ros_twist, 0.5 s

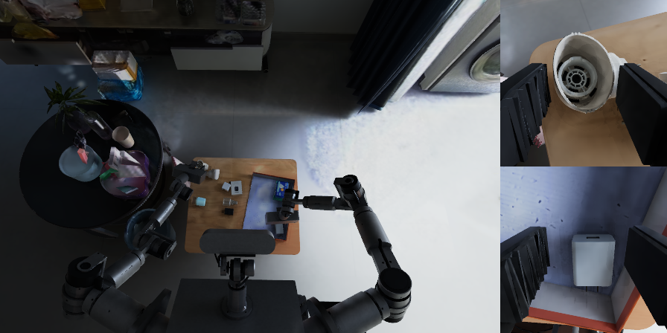R 324 -175 65, 2 2 -100, 9 -100 -2, 52. L 605 240 57, 59 -19 -79, -29 -96 1, 45. Camera 63 -20 1529, 35 -1 -94, 2 -100 1

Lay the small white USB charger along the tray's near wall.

right_twist: {linear: {x: 0.000, y: 0.000, z: 0.000}, angular: {x: 0.00, y: 0.00, z: 0.00}}
right_gripper: {position: 0.050}
left_twist: {linear: {x: 0.000, y: 0.001, z: 0.039}, angular: {x: 0.00, y: -0.01, z: 0.00}}
left_gripper: {position: 0.060}
